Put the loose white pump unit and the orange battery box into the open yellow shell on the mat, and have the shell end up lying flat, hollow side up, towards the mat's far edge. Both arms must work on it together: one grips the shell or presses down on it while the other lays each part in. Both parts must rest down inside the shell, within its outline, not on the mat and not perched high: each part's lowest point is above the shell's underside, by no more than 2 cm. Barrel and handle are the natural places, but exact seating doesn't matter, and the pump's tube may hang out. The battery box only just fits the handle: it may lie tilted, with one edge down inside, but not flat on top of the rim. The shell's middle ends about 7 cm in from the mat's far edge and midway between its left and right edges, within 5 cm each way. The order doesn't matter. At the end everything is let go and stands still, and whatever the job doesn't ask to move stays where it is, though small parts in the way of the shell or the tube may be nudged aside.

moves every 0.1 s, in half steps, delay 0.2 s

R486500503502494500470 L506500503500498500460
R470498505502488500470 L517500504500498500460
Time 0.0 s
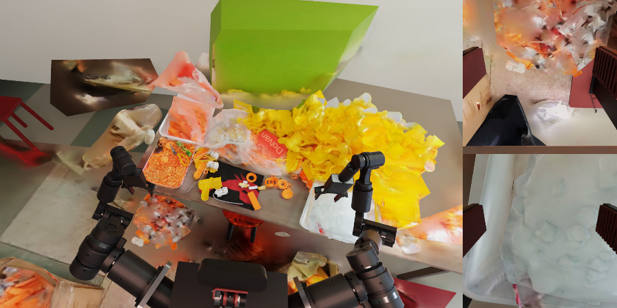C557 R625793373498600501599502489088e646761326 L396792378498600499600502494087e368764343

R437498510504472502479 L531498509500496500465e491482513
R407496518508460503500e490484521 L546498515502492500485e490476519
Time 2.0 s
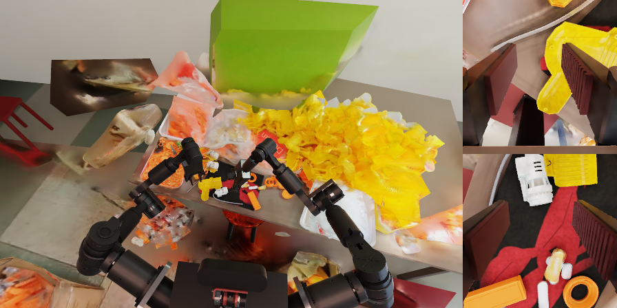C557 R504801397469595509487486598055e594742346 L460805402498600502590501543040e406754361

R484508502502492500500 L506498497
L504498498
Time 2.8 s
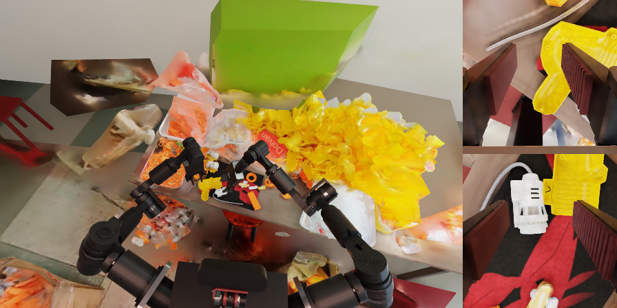C557 R497806398467594508477484596055e588740345 L461805402498600502590501544040e407754361

hold
R508510501500500498496 L504510498500500500481
R514518503 L506520497500500500481
R521538504496500498500 L508540495498500500487
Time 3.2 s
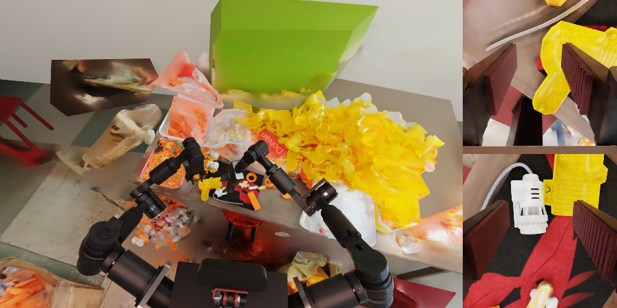C557 R497806398468594508476484596055e589740345 L461805402498600502590501543037e407754361

R525554506 L505556493
R517548504 L502548496
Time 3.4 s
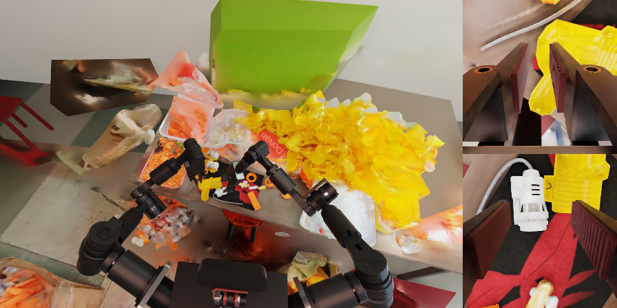C557 R498808398468594508475484596052e589741345 L462807402499600502590500543018e408755360

R508538501 L500536498
R504530500 L500528498
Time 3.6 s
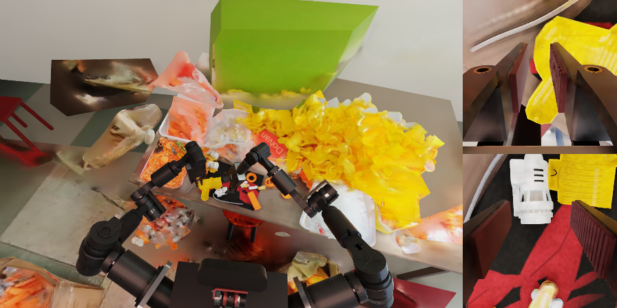C557 R500813399468595507476485596052e590743344 L463813402499600502590500544019e407757359

R502526498 L498524498
R500514500500500500470 L498514500498500500481
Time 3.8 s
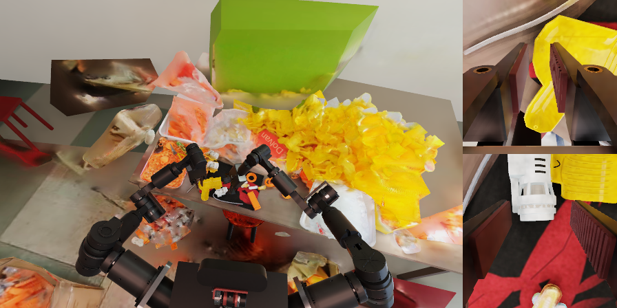C557 R501817399468595507476485596052e591744344 L463816402499600502590500544019e407758358

R500504500500500500470 L500504500498500500481
R500500500500500500481 L500500500500500500490
